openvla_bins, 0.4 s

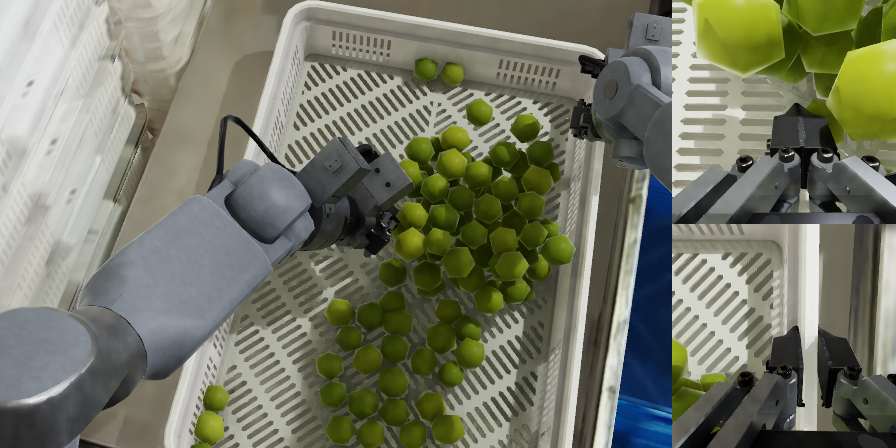R 310 -105 1199, 9 3 100, 98 18 -10, 11. L 79 -7 1198, 53 1 85, 55 75 -36, 0. Camera 1101, 0 -44 -90

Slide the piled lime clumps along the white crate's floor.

128 128 128 128 128 128 0 130 128 127 128 128 128 0
